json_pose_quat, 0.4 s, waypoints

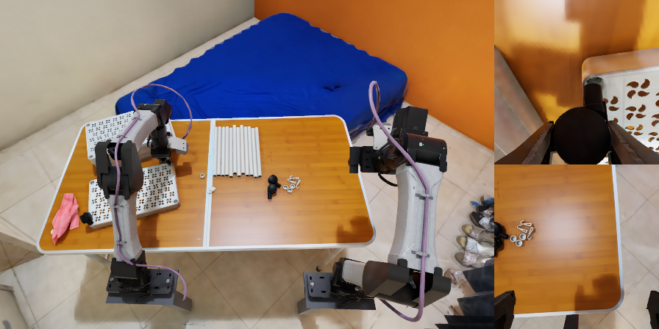R 274 -354 313, 47 0 -88, -2 -100 -1, 90. L 447 311 79, 0 14 -99, -99 -14 -2, 36. Camera -137 -37 947, 53 2 -85, 2 -100 -1
{"right": {"position": [0.274, -0.354, 0.313], "rotation": [0.005, -0.971, 0.011, -0.240], "gripper": 0.090}, "left": {"position": [0.447, 0.311, 0.079], "rotation": [0.055, -0.753, 0.654, 0.044], "gripper": 0.036}}

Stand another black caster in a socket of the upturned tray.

{"left": {"position": [0.443, 0.311, 0.079], "rotation": [0.050, -0.752, 0.656, 0.044], "gripper": 0.000}}
